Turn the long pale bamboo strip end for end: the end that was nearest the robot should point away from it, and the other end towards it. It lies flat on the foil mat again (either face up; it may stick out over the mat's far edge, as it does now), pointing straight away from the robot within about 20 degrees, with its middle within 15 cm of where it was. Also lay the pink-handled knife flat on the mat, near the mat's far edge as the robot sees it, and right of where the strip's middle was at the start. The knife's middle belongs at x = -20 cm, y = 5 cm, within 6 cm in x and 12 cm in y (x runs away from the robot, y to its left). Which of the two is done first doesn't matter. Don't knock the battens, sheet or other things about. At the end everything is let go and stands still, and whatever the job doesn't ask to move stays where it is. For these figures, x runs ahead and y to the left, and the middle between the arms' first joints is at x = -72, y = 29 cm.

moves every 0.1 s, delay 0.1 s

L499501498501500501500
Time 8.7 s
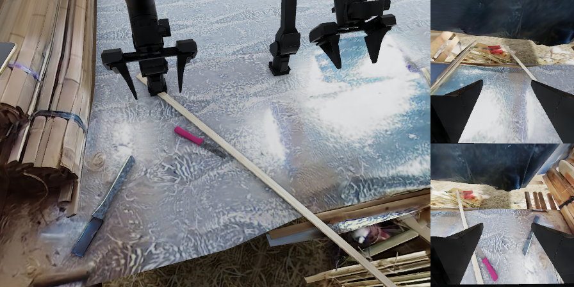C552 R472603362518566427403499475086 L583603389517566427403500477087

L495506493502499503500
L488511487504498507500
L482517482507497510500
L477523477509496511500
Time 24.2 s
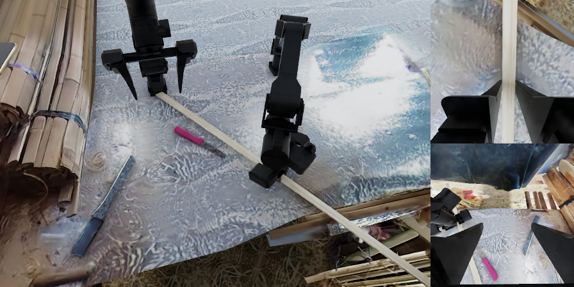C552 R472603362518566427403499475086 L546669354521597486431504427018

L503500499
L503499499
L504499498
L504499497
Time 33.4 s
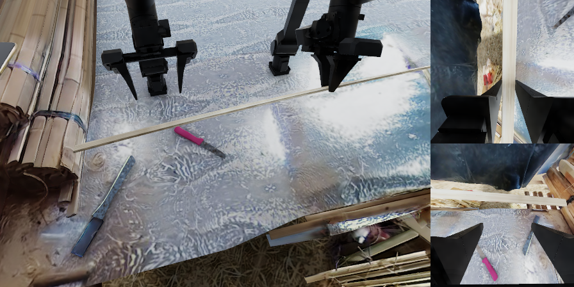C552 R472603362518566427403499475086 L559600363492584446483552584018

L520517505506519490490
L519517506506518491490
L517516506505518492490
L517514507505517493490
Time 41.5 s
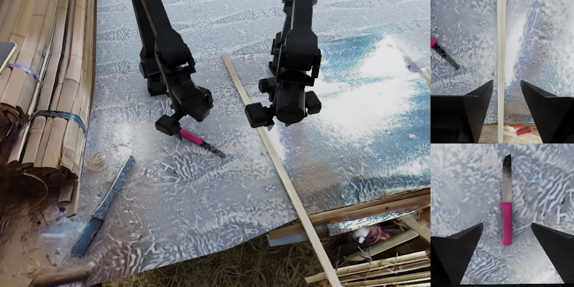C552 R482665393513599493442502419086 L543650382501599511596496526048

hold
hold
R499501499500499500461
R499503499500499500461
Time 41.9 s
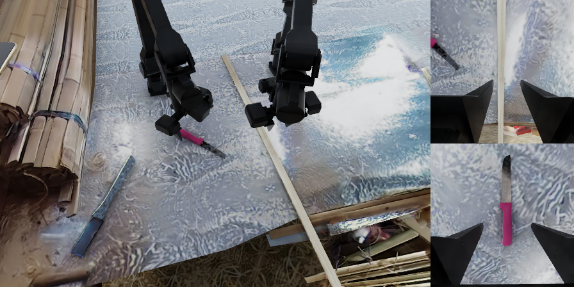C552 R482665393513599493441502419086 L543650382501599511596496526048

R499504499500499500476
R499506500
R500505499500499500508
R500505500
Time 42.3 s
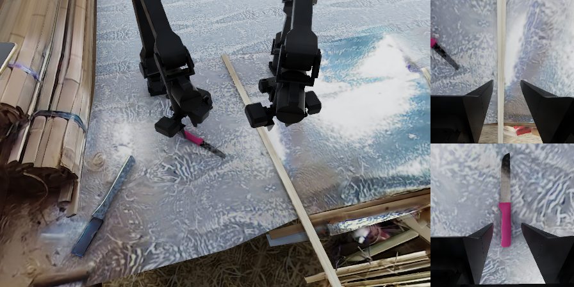C552 R482666393513599492442501418049 L543650382501599511596496526048

R500505500
R499505501
R500505501
R500505501
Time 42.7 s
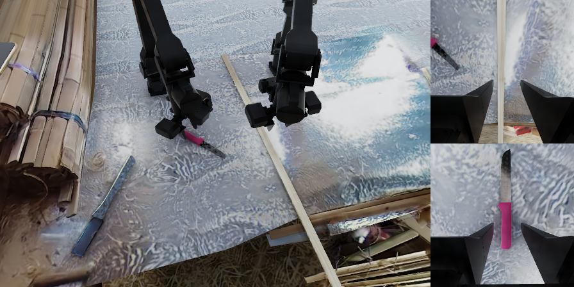C552 R482668393513599493442501418048 L543650382501599511596496526048

R500505500
R499505500
R500505500
R500505500
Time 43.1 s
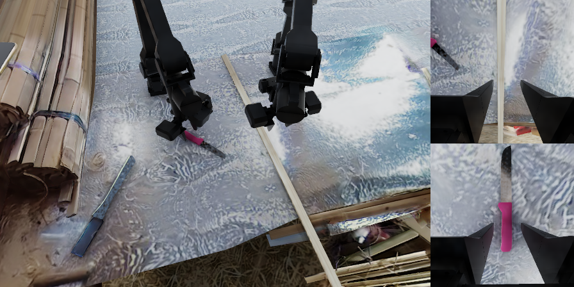C552 R482670393513599493442501418048 L543650382501599511596496526048

R500505500
R500505500
R500505501
R500505500
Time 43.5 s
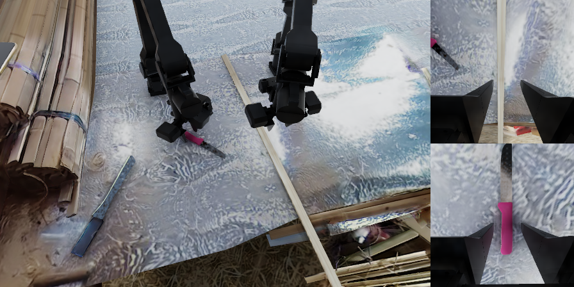C552 R482672393513599493442501418048 L543650382501599511596496526048

R499505501
R500505500
R500505500
R500505501
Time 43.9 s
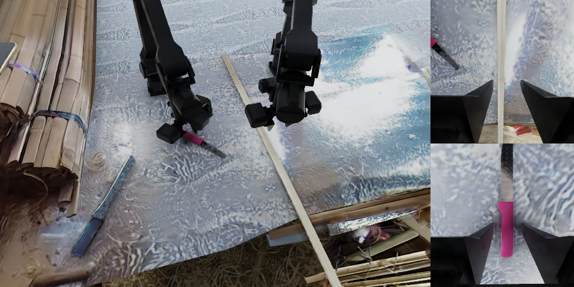C552 R482673393513599492442501418048 L543650382501599511596496526048

R500500500
R500500500
R500500500
R500500501
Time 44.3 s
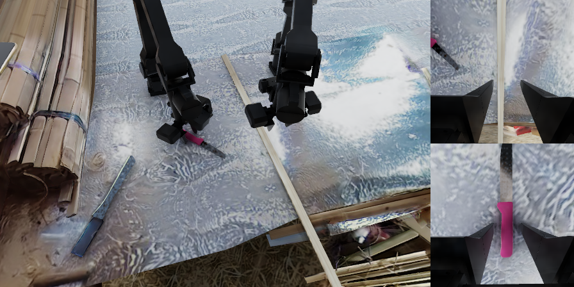C552 R482673393513599493442501418047 L543650382501599511596496526048

R499499501
hold
hold
hold
hold
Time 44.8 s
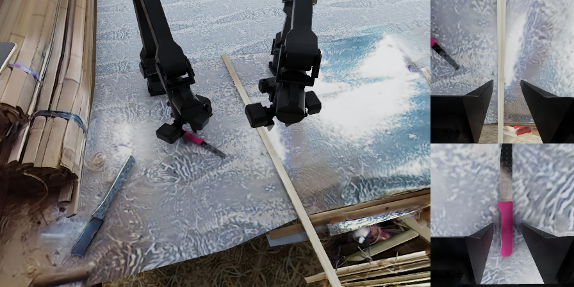C552 R482673393513599493442501418047 L543650382501599511596496526048

R501500501499500500460
R501499500499500500460
R500500500500501500467
R500500500500501500480
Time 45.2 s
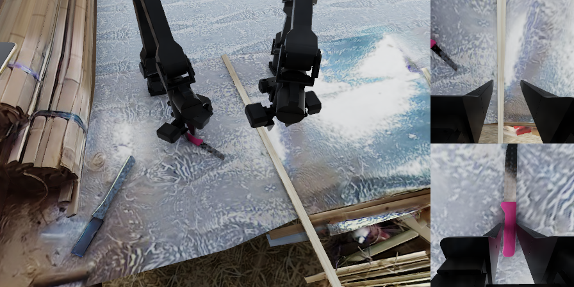C552 R482673393513599492443501418021 L543650382501599511596496526048

R500500500500500500480
R500500500500500500480
R500496500
R500492500
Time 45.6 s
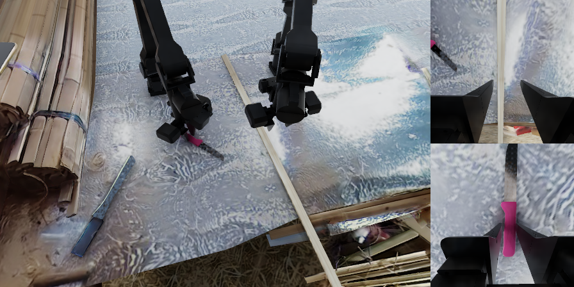C552 R482672393513599492442501418020 L543650382501599511596496526048

R500481500
R500471500
R500479500
R500494501
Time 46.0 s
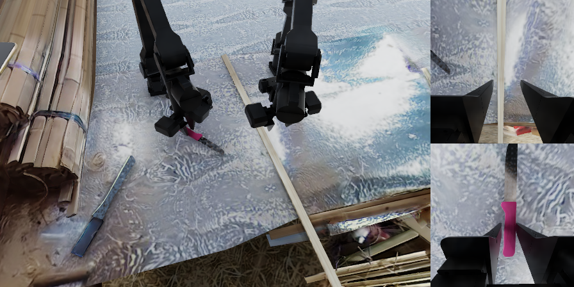C552 R482666393513599493442501418020 L543650382501599511596496526048

hold
hold
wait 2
R500499498
R501497491
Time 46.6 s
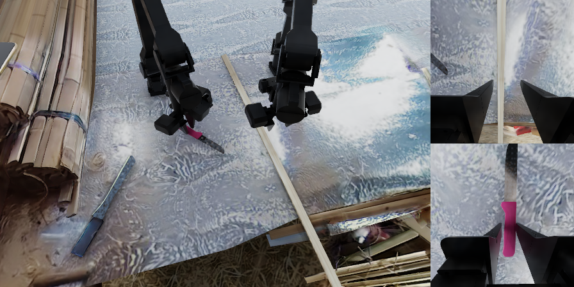C552 R482664393513599492442501418020 L543650382501599511596496526048

R502495482
R503493472
R503493465
R502493458
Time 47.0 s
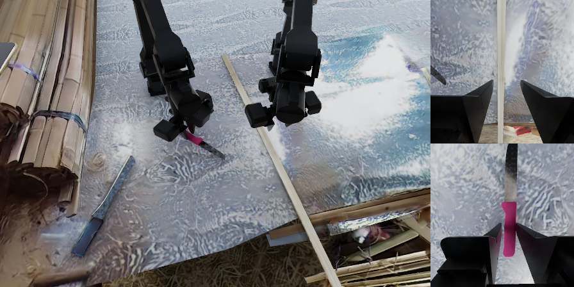C552 R483662384513599492442501419020 L543650382501599511596496526048

R500494454
R497496450
R494499448
R491502448
